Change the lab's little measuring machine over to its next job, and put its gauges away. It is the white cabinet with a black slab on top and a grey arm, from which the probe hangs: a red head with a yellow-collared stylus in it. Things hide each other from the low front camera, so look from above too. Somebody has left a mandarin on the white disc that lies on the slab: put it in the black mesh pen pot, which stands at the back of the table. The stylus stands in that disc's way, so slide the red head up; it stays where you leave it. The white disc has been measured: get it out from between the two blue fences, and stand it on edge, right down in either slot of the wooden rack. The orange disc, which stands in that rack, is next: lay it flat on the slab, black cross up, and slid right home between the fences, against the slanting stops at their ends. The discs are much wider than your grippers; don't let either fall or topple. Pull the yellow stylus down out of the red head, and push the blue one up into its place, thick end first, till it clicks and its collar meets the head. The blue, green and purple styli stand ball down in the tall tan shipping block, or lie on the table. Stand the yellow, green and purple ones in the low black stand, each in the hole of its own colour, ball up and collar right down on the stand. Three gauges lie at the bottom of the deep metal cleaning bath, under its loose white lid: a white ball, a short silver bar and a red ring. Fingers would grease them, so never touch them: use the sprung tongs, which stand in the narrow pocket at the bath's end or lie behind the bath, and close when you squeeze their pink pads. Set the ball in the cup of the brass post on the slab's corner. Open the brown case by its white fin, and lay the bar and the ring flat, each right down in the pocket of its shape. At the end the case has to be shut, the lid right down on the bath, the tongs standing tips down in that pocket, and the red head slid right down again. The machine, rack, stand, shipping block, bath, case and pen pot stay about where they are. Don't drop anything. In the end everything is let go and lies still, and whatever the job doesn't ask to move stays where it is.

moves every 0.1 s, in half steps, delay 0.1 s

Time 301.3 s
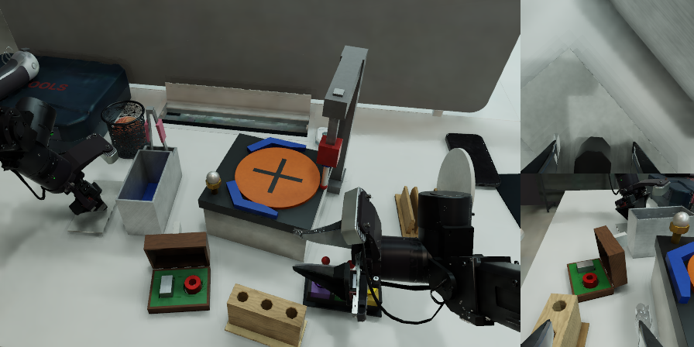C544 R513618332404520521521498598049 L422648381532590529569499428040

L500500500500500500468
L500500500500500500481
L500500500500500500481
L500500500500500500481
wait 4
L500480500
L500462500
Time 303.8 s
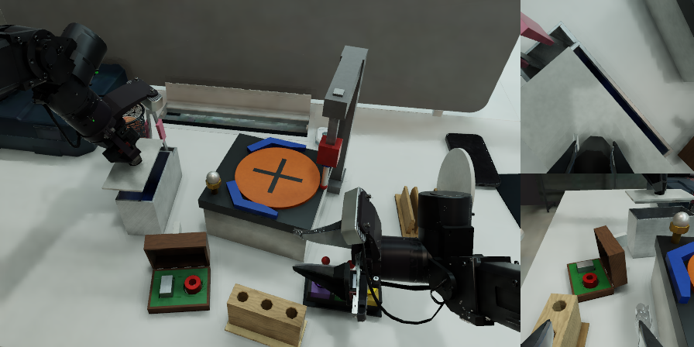C544 R513618332404520521521498598049 L448618379532591528568499427020

L510506508
L509510506
L509514504
L507512505
L507512505
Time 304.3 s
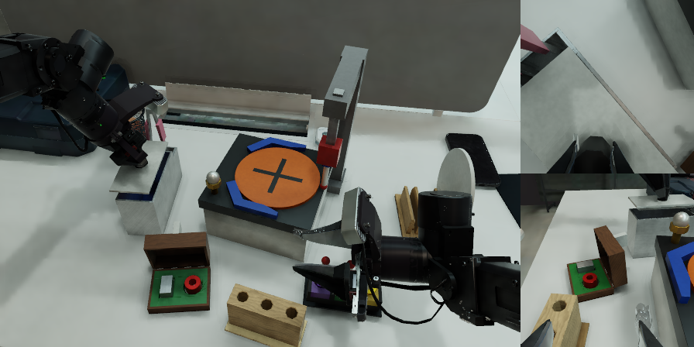C544 R513618332404520521521498598049 L449621380532590528568499427020

L505506505
L505502503
L505498503
L504496501
L504496501
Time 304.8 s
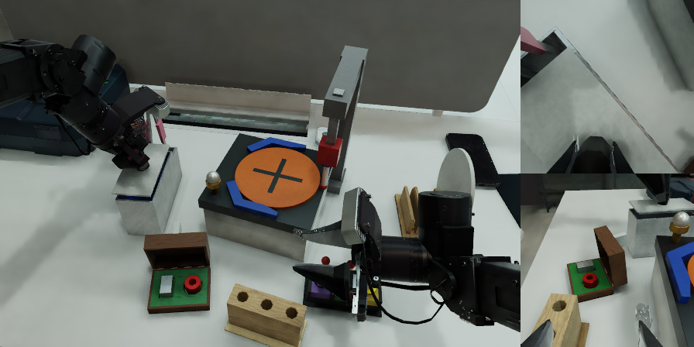C544 R513618332404520521521498598049 L450623380532590528568499427020

L504496501
L504496501
L504496501
L502496502
L502496502
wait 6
L500502500
L500508500
L500512500
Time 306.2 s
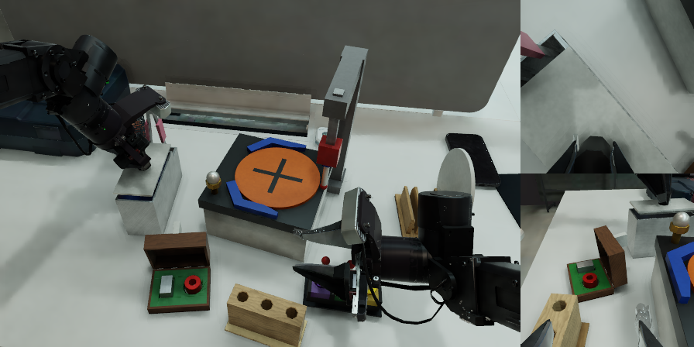C544 R513618332404520521521498598049 L450623381532590529568499427020

L500512500
L500512500
L500512500
L500514500
L500514500
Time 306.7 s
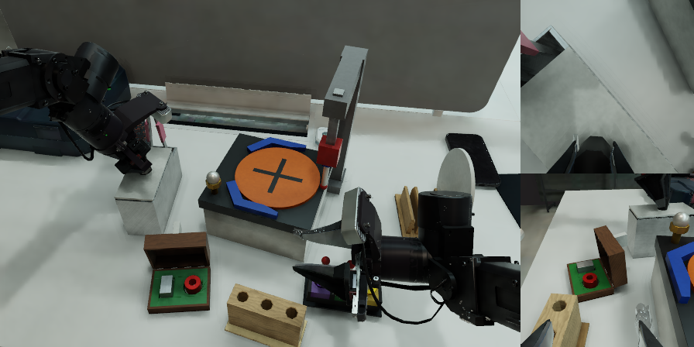C544 R513618332404520521521498598049 L450625381532590529568499427020

L500510500
L500508500
L498506500
L500506500
L500508500
L500506500
L498506500
L500506500
L500506500
L500508500
L500506500
L500506500
L498508500
L498506500
L500506500
L500508500
L498506500
L500506500
L500508500
L498506500
L500506500
L500508500
L500508500
L500506500
L498506500
L498504500
L500500500
L500502500498500502521
L500502498498500502521
L498504498498500502517
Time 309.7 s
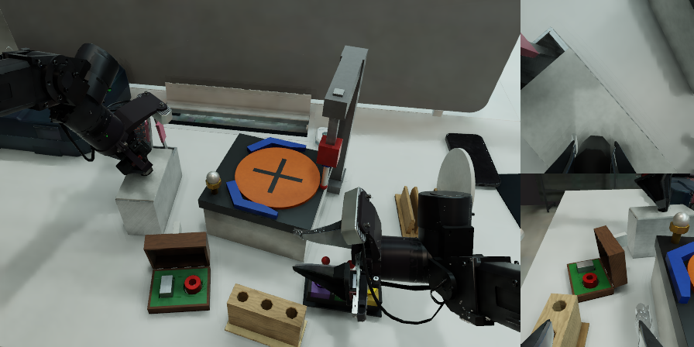C544 R513618332404520521521498598049 L451625381533590530568500426037

L495506497
L495506497
L495506497
L495506497
L488484490
L480460481
L486448470494492501500
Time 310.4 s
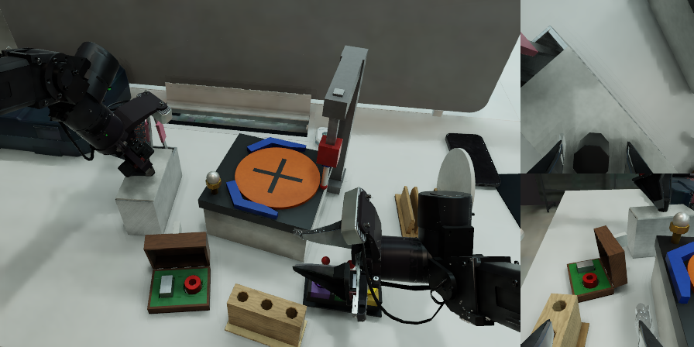C544 R513618332404520521521498598049 L449623380532590529568499427039

L497446462492484501500
L516470452484474503500
L531486447478466504500
L540500452476462504495
L539504456477462506495
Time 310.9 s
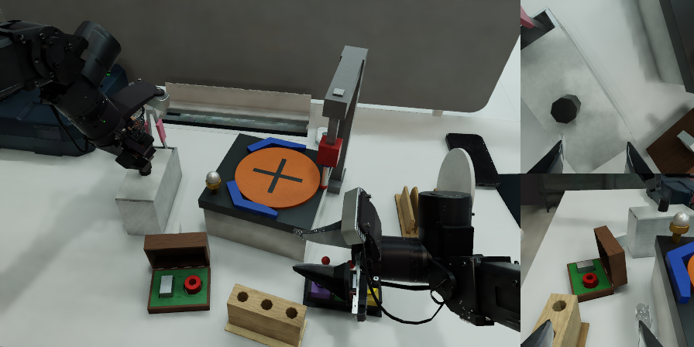C544 R513618332404520521521498598049 L454614370525593525580494441038

L539514460477462510495
L538522462476462513500
L534524465476460513500
L530524466476462511500
L522522465474462511500
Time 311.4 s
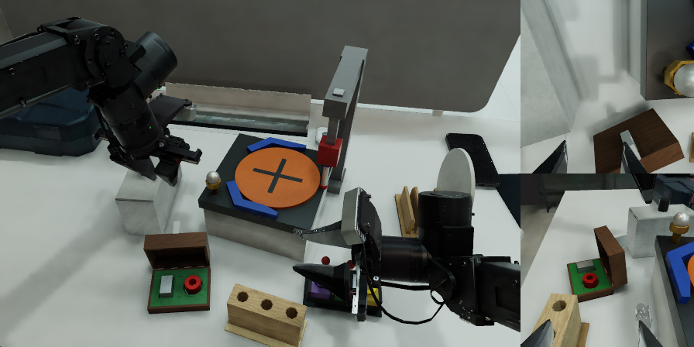C544 R513618332404520521521498598049 L465618363513598515594493466034

L514520467474462511500
L508516466474462511500
L504514465476464511500
L499510462473464509500
L497510462473464507500
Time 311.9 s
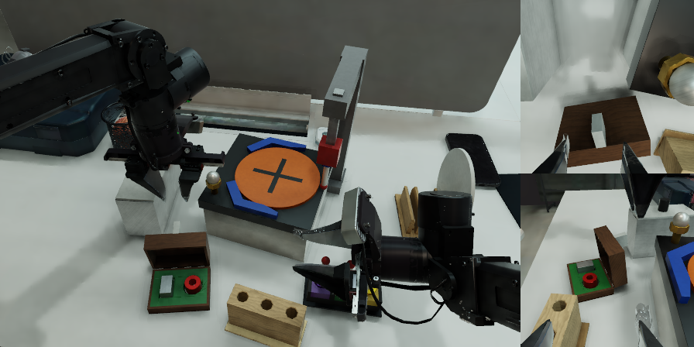C544 R513618332404520521521498598049 L467621357505600501599495491034

L497506472481476506500
L497512482491488504500
L496518491494496503500
L497520492
L499518494
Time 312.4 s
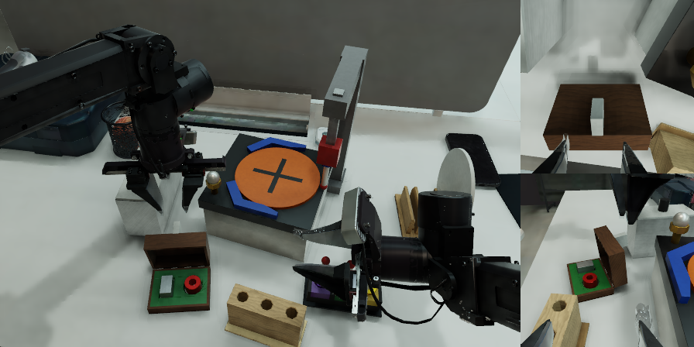C544 R513618332404520521521498598049 L467624354503600492600498505034

L499518494
L499516494
L499510494
L499504494
L499500496
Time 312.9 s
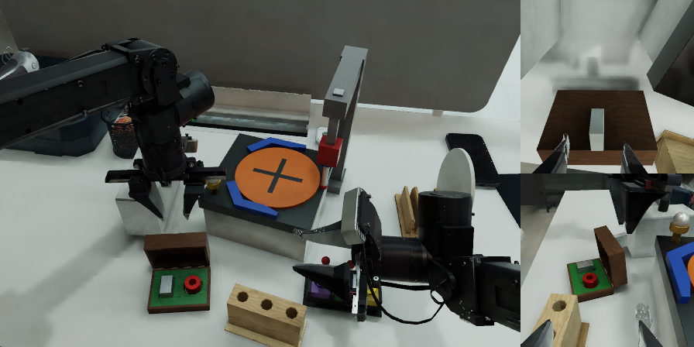C544 R513618332404520521521498598049 L467627354503600492600498505034

L499500494
L499500494
L499500494
L497500494
L497500494
L497500494
L499498494
L499498494
L497498494
L497498494
L497500494
L497500494
L499500494
L499498494
L497498496
L497500496
L499498494
L499498494
L497498496
L497498496
L497498494
L499498494
L499498496
L499510494
L499520494
L499522496
L500512498
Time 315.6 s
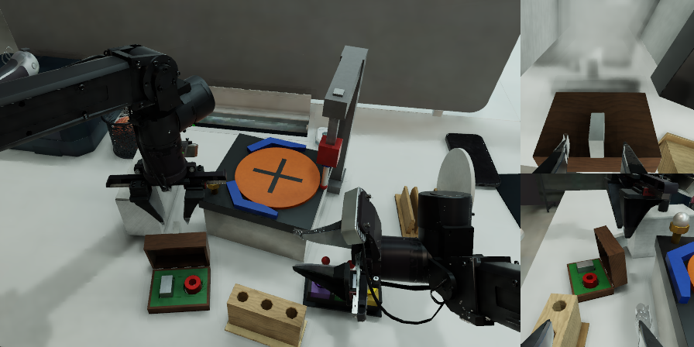C544 R513618332404520521521498598049 L466630353502600491600498505034

L500510498498498500500
L499514496
L499516496
L499518496
L499516496
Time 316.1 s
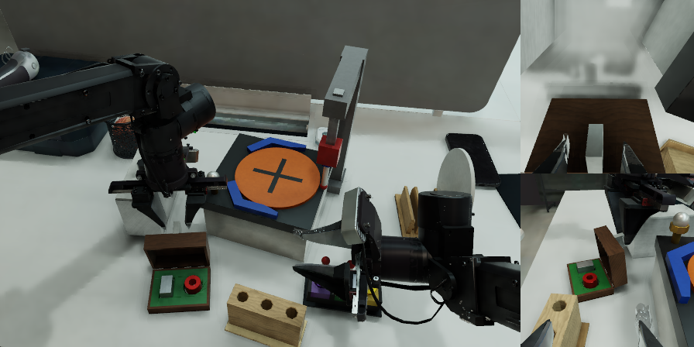C544 R513618332404520521521498598049 L467633353503600491600498506034

L499510496
L500504498
hold
L499502496
L499502496
hold
hold
L499502496
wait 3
L498500498500500500467
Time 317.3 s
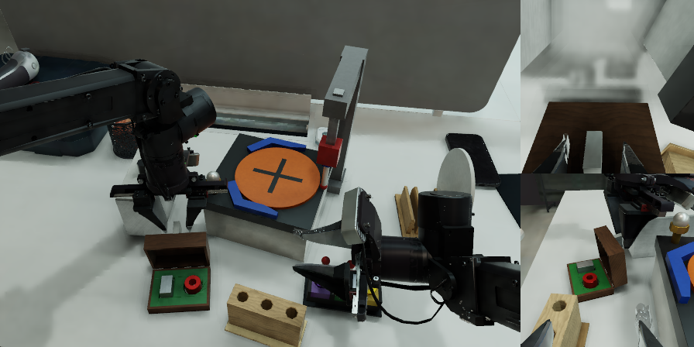C544 R513618332404520521521498598049 L467634353503600491600498506034

L498500498500500500467
L500500500500500500480
L500498502502500500491
L500498502502500500491
L500498502502500500491
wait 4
L502496498516500501491
L503492493533500502491
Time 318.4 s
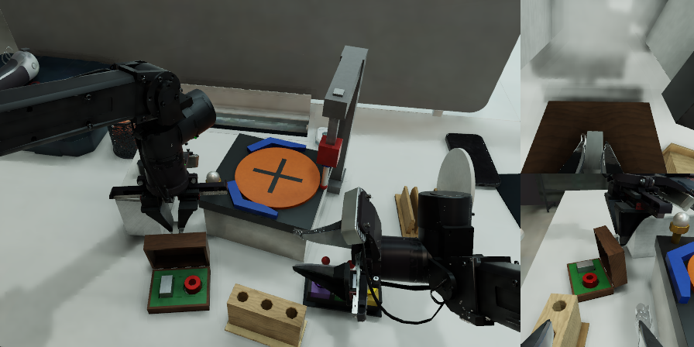C544 R513618332404520521521498598049 L467634352503600494600498506010

L504492491543500502491
L503492493545498502491
L503492493545496502491
L504494491545496502491
L504494489547496501491
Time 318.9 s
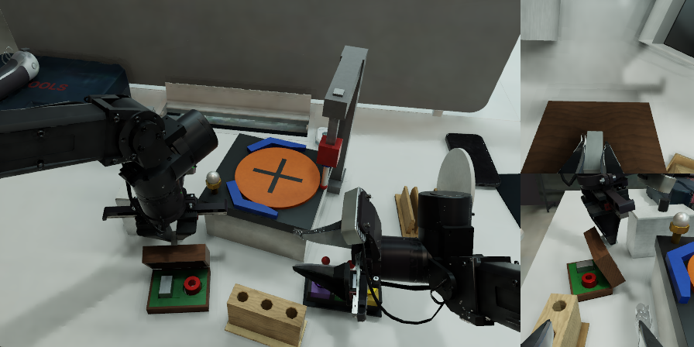C544 R513618332404520521521498598049 L467632347501597523600498504010

L504494489547496501491
L504496489547494501491
L504498489547494501491
L504500489547496501491
L504500487547496501491
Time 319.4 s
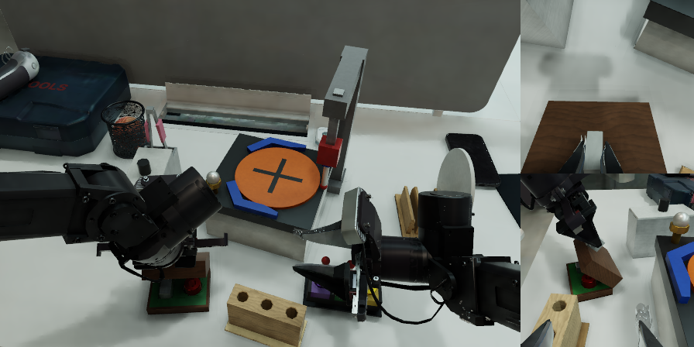C544 R513618332404520521521498598049 L467632341499582558600499504010

L504502487547496501491
L504502487547494501491
L504504487547494499491
L502506487549496499491
L502508489547496499491
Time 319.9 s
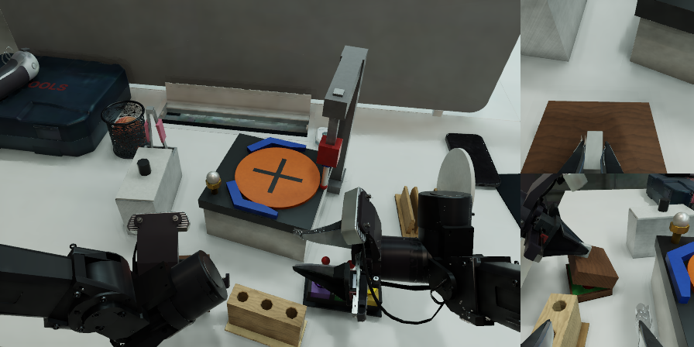C544 R513618332404520521521498598049 L468634335498557582600499504010

L503506493541496501491
L503506495533496500491
L501504496526496499491
L499504496524496498491
L499506496524496498491
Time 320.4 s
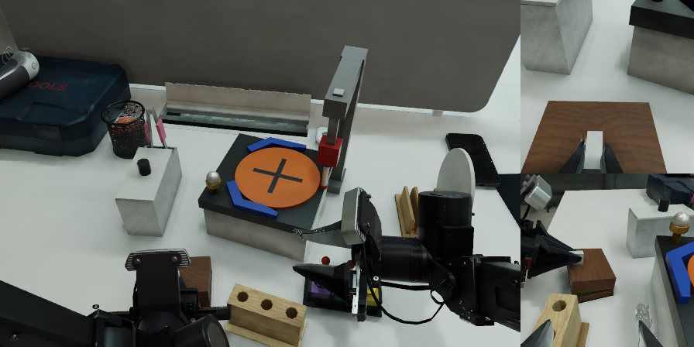C544 R513618332404520521521498598049 L468636333497536593600499504010

L501506494522496500491
L501506496518498499491
L500502498512498498491
L500500502506498499491
hold
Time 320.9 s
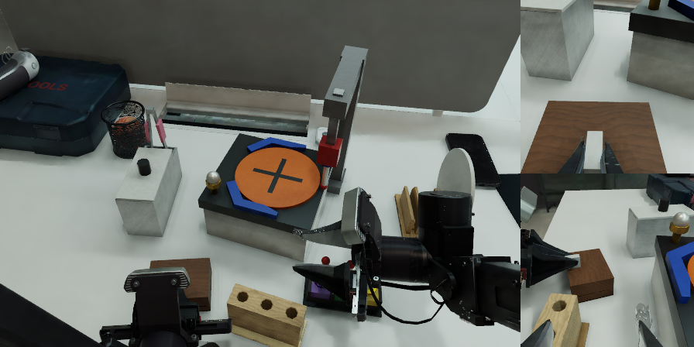C544 R513618332404520521521498598049 L468637331496526596600499504010

hold
hold
L500498502504498497519
L500498502502498498519
L500498500502498500515
hold
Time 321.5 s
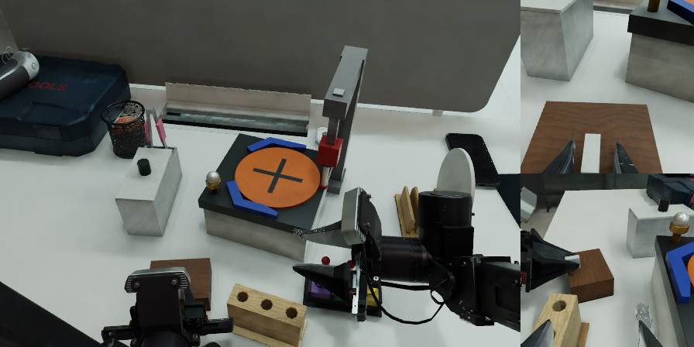C544 R513618332404520521521498598049 L469637332496526597600497505027

L494500501
L494500501
L496500501
L495488495
L494476489
L493468485
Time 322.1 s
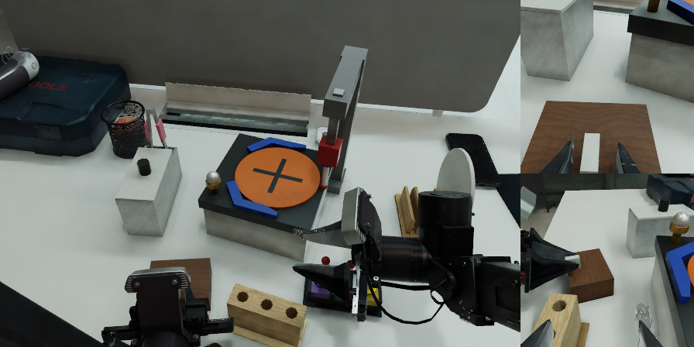C544 R513618332404520521521498598049 L469635331496526596600497505027

L491466485
L480448493492508514509
L472426501484516523509
L466432504475526521512
L462450503471534520508
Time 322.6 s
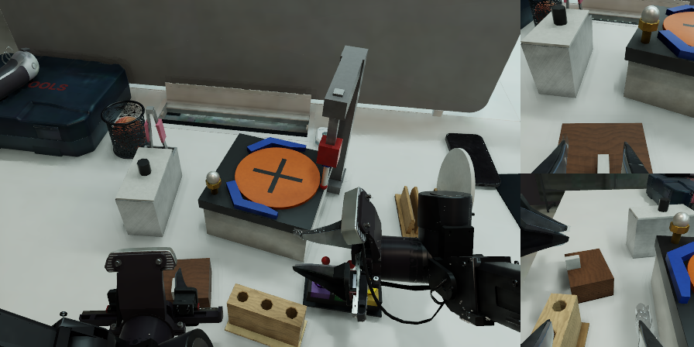C544 R513618332404520521521498598049 L465621330503533594600501497038

L460468501475540509511
L461478499478542502507
L461478499488542502505
L461474499494544503500
L477488498497530507500
